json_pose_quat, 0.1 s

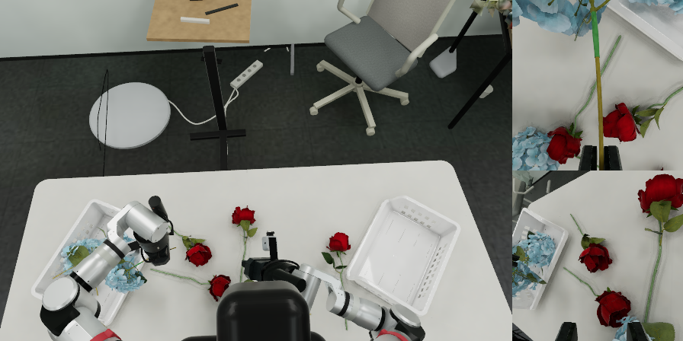R 317 -6 246, 45 58 -68, 14 -79 -59, 36. L 371 279 222, -11 0 -99, 98 15 -11, 3. Camera 44 -10 1417, 46 -2 -89, -4 -100 0
{"right": {"position": [0.317, -0.006, 0.246], "rotation": [0.320, -0.916, 0.010, -0.240], "gripper": 0.036}, "left": {"position": [0.371, 0.279, 0.222], "rotation": [0.044, -0.652, -0.756, 0.035], "gripper": 0.003}}

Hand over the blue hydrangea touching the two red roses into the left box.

{"left": {"position": [0.372, 0.301, 0.207], "rotation": [0.054, -0.693, -0.719, 0.005], "gripper": 0.000}}
